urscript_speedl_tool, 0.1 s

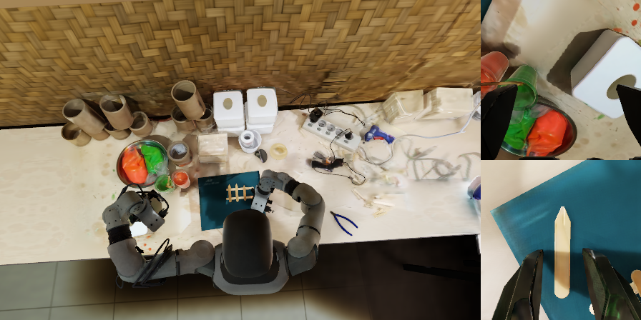R 63 1075 140, -20 84 -50, -93 0 38, 29. L -314 896 109, 0 100 -1, -72 0 -69, 81. Camera 1089, -1 95 30, 100 1 0

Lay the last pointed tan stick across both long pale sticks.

speedl(in_tool([0.004, 0.001, -0.002, 0.00, 0.00, 0.00]), a=5) # right
rq_move(163) # right
speedl(in_tool([0.000, 0.000, 0.000, 0.00, 0.00, 0.00]), a=5) # left
rq_move(1) # left
